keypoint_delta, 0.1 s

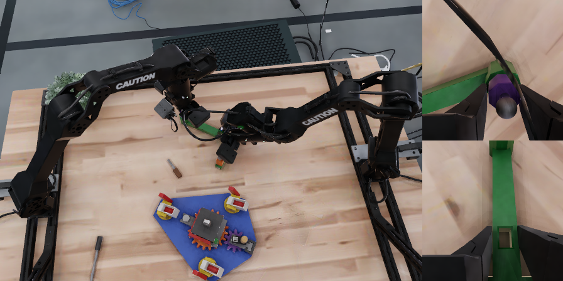R 16 863 414, -63 71 31, 44 -1 90, 22. L -92 835 470, 0 100 1, -68 0 73, 24. Camera 884, -1 91 41, 100 2 0

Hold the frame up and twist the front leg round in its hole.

R501502499505500509495500490 L500500500487500513512500487
